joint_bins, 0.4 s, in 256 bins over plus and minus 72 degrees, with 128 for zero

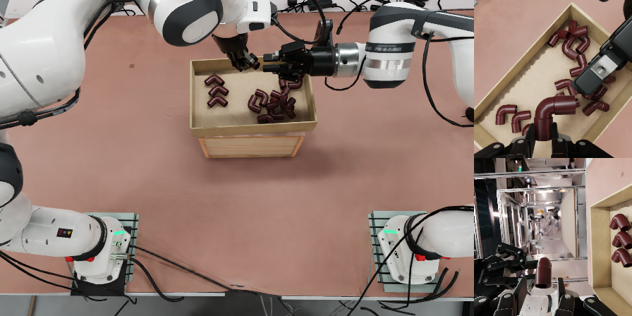R joints 12 0 19 -132 110 114 -42, 428 -36 403, 1 100 -3, -7 -3 -100, 40. L joints -6 10 -47 -93 9 109 -10, 421 42 409, 12 -11 -99, -71 -71 -1, 22. Camera -55 34 1047, 32 2 -95, -1 -100 -2

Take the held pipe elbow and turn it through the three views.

132 131 129 132 130 132 127 116 128 128 128 128 128 128 128 0
